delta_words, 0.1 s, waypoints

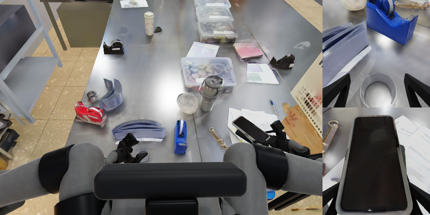R 493 775 479, -47 58 67, 81 -2 58, 83. L -76 767 412, 72 43 54, 59 1 -80, 70. Camera 851, 2 76 65, 100 -2 0

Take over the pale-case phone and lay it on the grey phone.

R right 8 down 6 near 3 cw 1 tipleft 1 close 42 L left 2 down 3 near 3 tipaway 0 open 1
